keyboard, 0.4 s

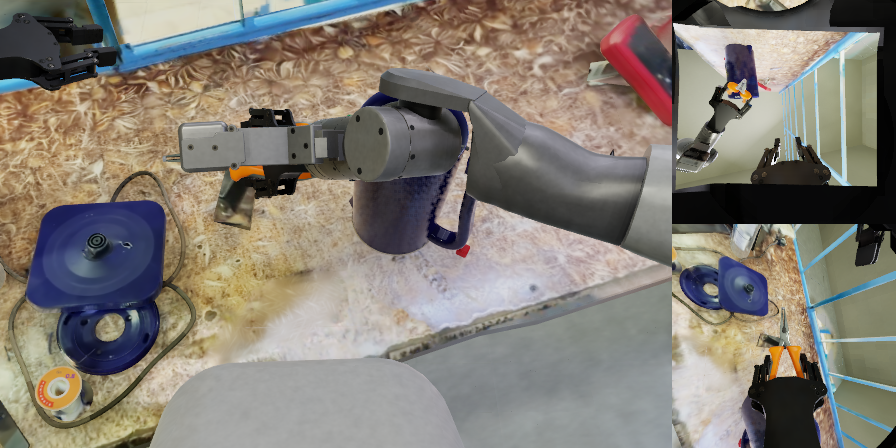R -77 580 442, -56 68 47, -7 -60 79, 56. L -227 471 492, 79 34 52, -55 0 84, 29. Camera 803, 2 85 52, 100 -3 0

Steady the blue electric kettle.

R> d1 f20 s1 k4 e4 j2 x7
